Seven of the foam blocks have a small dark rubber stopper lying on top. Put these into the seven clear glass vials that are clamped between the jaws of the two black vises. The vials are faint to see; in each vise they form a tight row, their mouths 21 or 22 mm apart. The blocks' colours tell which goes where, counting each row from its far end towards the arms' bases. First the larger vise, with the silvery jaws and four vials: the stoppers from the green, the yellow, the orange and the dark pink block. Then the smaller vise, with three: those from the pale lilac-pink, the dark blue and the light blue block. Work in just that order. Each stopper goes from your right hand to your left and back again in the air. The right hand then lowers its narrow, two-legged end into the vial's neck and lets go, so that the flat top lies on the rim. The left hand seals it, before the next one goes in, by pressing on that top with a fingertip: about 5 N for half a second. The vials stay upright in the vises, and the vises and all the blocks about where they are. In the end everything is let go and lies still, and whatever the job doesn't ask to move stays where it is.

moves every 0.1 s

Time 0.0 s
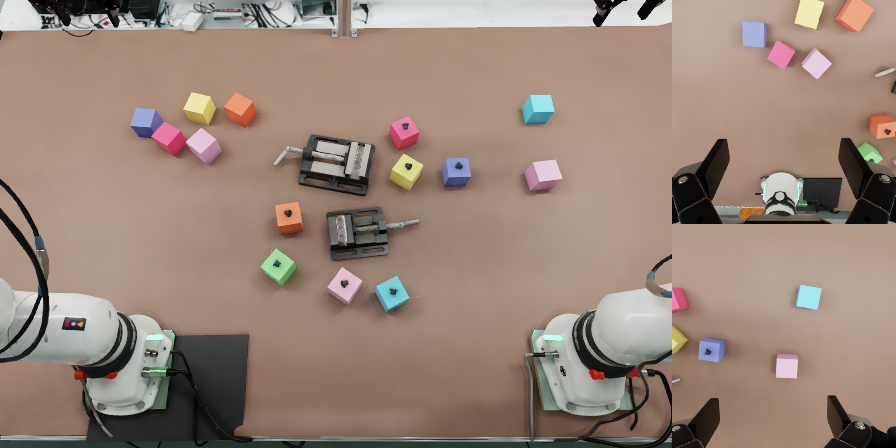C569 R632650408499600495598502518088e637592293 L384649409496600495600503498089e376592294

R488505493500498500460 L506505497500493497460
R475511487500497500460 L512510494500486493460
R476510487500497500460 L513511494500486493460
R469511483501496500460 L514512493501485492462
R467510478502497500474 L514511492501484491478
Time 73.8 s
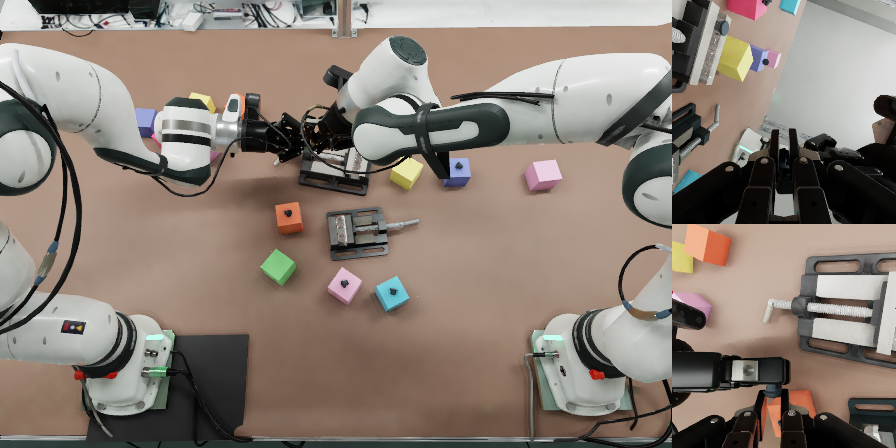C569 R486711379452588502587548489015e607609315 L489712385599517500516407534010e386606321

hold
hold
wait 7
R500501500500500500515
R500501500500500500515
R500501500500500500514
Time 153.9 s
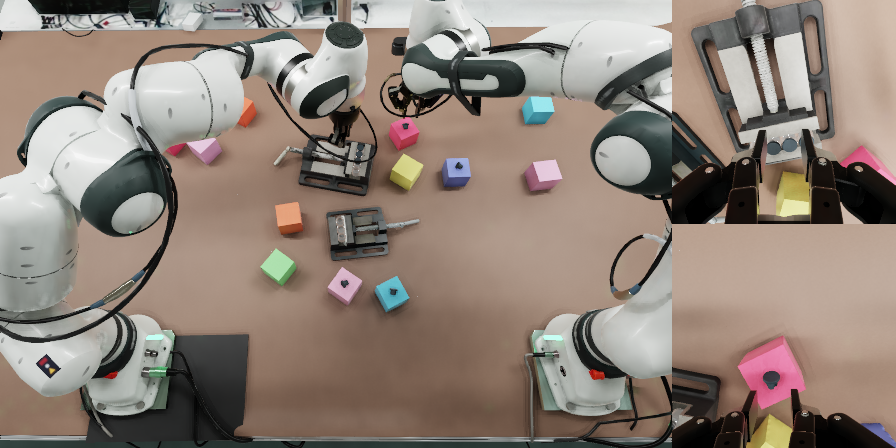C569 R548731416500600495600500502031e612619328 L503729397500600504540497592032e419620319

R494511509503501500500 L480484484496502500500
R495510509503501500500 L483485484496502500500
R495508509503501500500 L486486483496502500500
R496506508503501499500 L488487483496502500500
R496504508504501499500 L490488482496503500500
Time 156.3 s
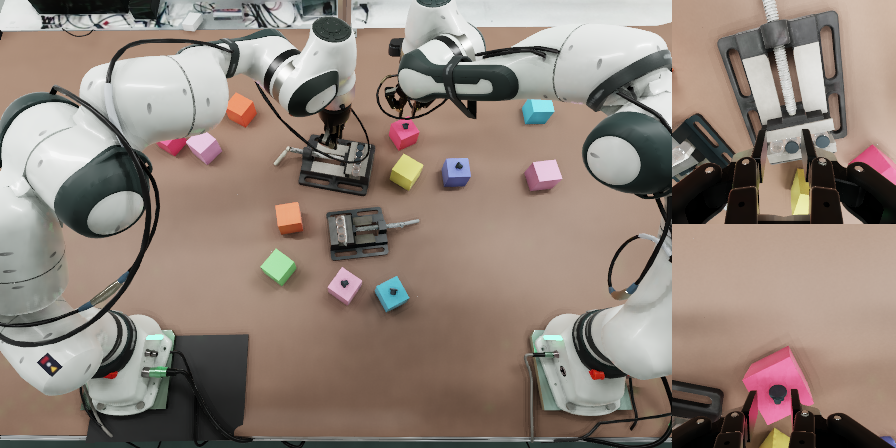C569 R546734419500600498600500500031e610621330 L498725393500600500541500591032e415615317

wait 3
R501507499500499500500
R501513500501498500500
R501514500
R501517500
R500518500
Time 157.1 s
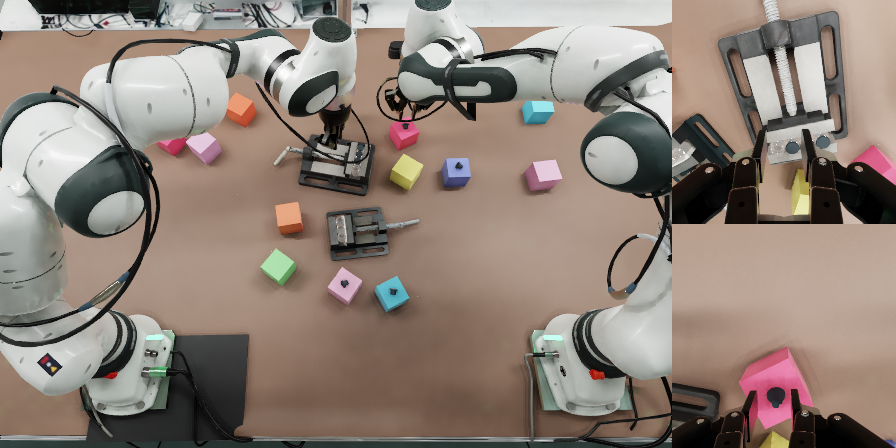C569 R547736419500600498600500501031e610622330 L498725393500600500541500591032e415615317

R500517500
R500514500
R500513501
R500512501
R499511501
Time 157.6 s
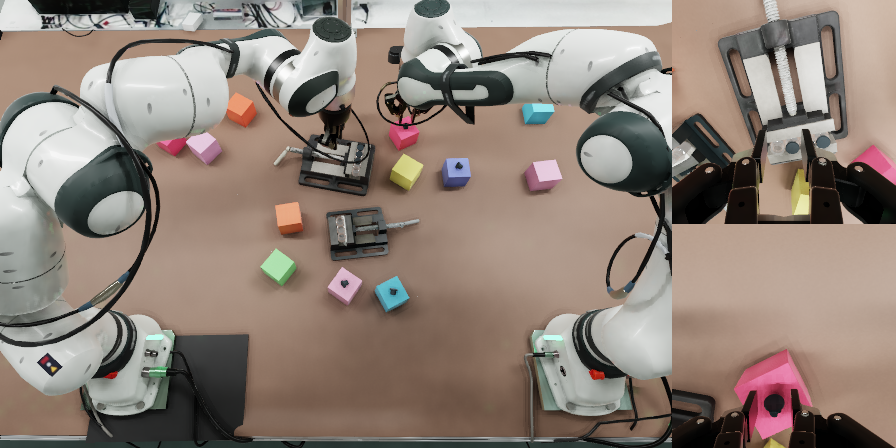C569 R547740419500600498600500501031e610623331 L498725393500600500542500591032e415615317

R499511500
R499509500
R499508500
R500507501
R500506501
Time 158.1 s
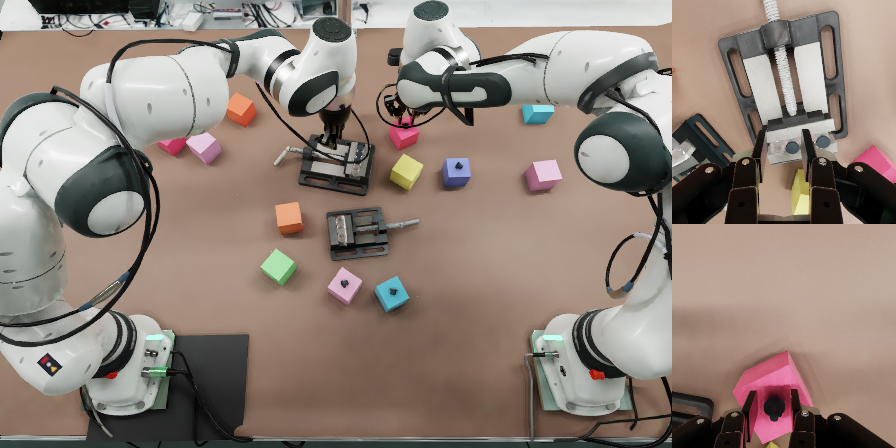C569 R547742419500600498600500501031e609624332 L498725393500600500542500591032e415615317

R500505501
R499505500
R499505500
R500505500
R500503500
hold
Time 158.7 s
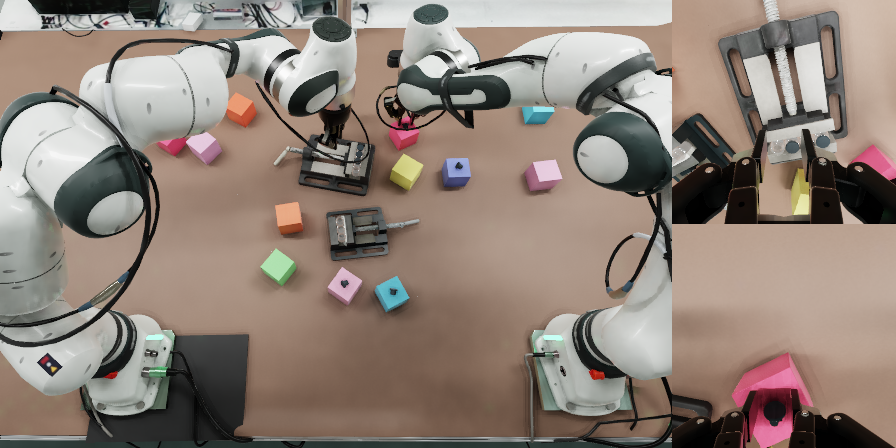C569 R547743419500600499600500502031e609624332 L498725393500600500542500591032e415615317

hold
hold
hold
R500499500500499500485 L494498498500494495500
R500499500500499500484 L489496495499488490500
R500499500500500500485 L484493494499482485500
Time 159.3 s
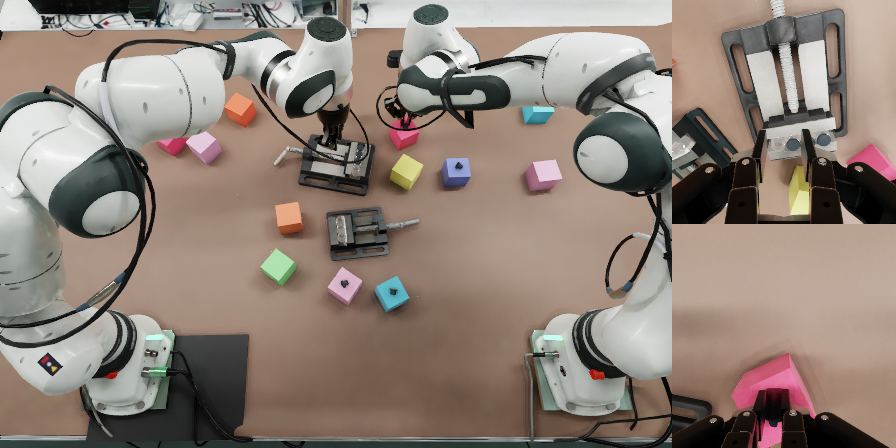C569 R547743419500600499600500502016e609624332 L498725392505600499536499593032e413613316

L478491494499479482500
R500485500 L475490493498478481500
R500470500499500501500 L475490490498478481500
R491460494499499504500 L477491490497479483500
R483452487499499507500 L480492491497481484500
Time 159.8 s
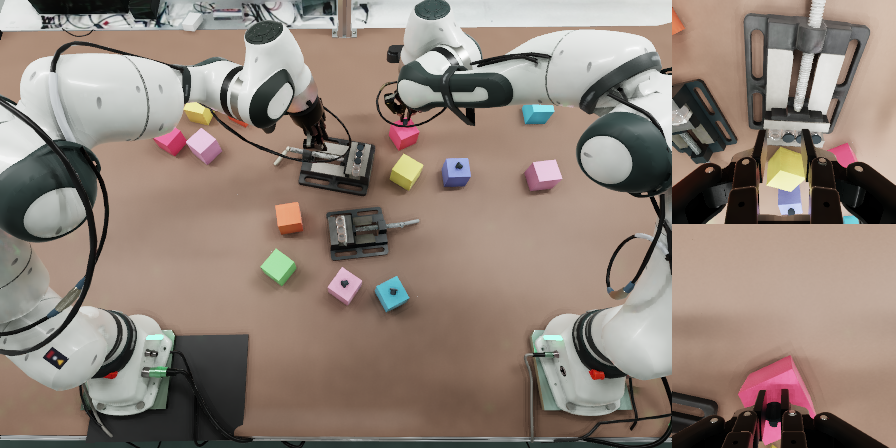C569 R545738420499600501600501503016e610622330 L490722390527596498509500600032e403604311

R480456481497499508500 L484493494498486487500
R473465472496499509500 L486493496498487487500
R470474466496499509500 L487493498498487487500
R468480464496499510500 L487492499498487487500
R465482463496499511500 L485492499497488488500
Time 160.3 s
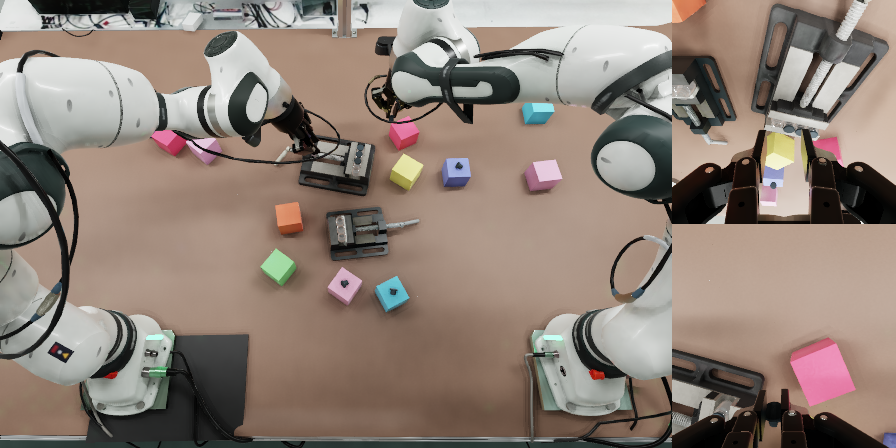C569 R533728414489599501599510506016e610618326 L486720387542591498491507599032e397600307

R464482464497499511500 L484492499497488488500
R464482466497499511500 L485491500497488488500
R464481466498499511500 L484491500497487488500
R463480466498499511500 L484491500496487488500
R464480466498499511500 L484491500496487489500
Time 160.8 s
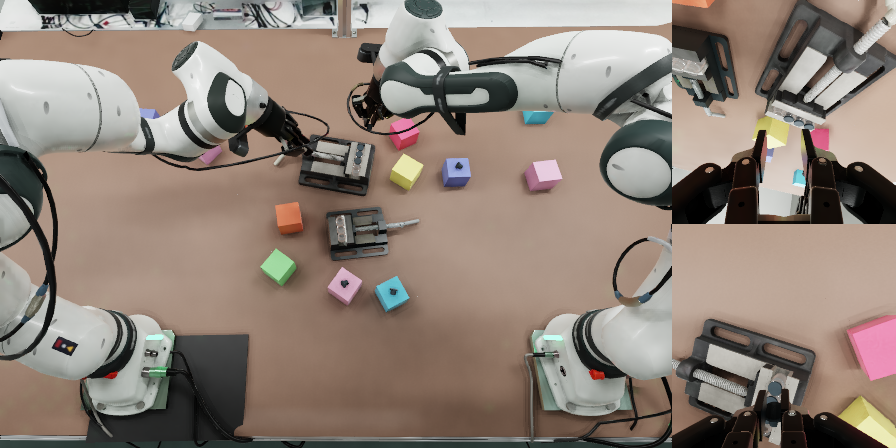C569 R518723405478597500597522508016e609615324 L481718385556583498478518596032e393597304

R463480466498499511500 L484491500495488489500
R463480466498499511500 L484491499494489488500
R464480467498499511500 L485491498493489488500
R464480467498499511500 L485490498493490488500
R464480467498499511500 L485489497492490488500
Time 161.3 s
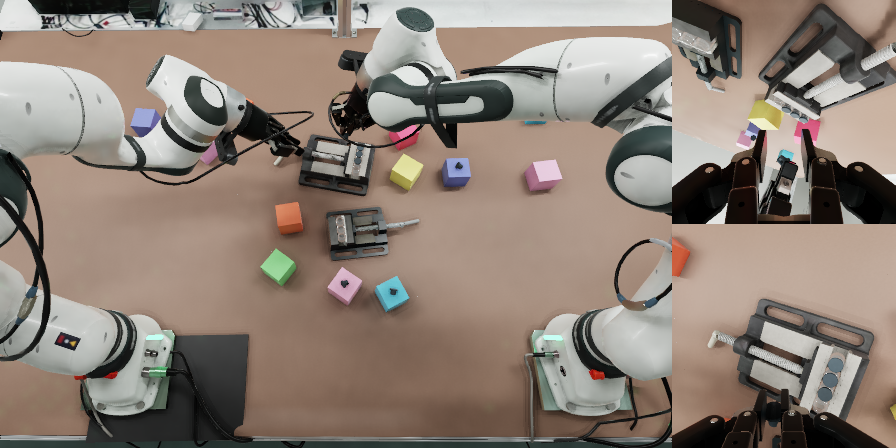C569 R503719395466594499593534511016e608614321 L476717384567574499467531589032e389596302

R464480468498499510500 L486488497492490487500
R464480468499499510500 L485488497492490487500
R463480468499499510500 L484489498491491487500
R464480468499499511500 L484489498491491487500
R476484476498500508500 L482488498489490485500
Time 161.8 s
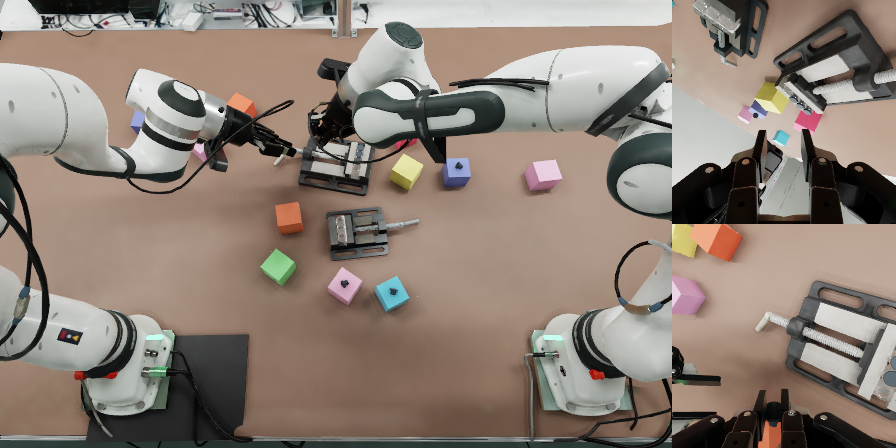C569 R488714385455589499588545514016e606613319 L472714381578562499463548579032e386595301

R489488485498500505500 L480487498488489484500
R498492492498501503500 L477487497486488483500
R502493495498501502500 L476487497485488482500
R502493495498501502500 L476486497484489481500
R502493495497501502500 L477486497483489481500
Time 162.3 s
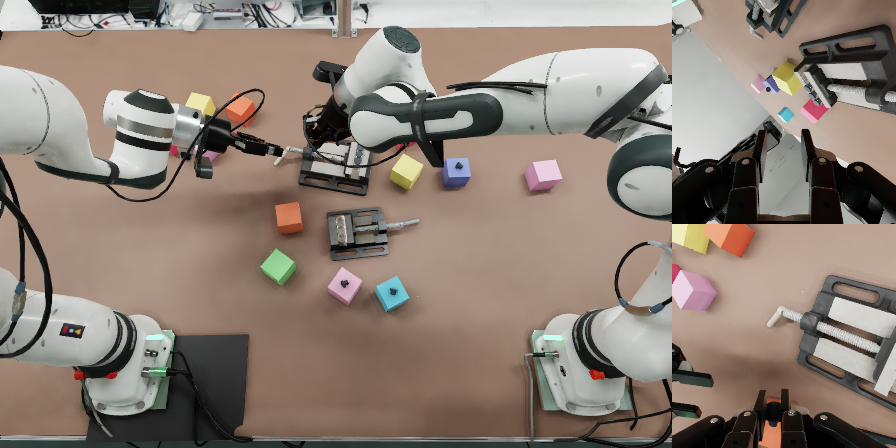C569 R485713384453588499587547514016e606613319 L465711378590543499467571563032e382594301

R503493495 L477487498481490482500
R503494496 L478488498480490482500
R503496497 L478490499479491482500
R502498498 L478492500479492482500
L498500504484494487500
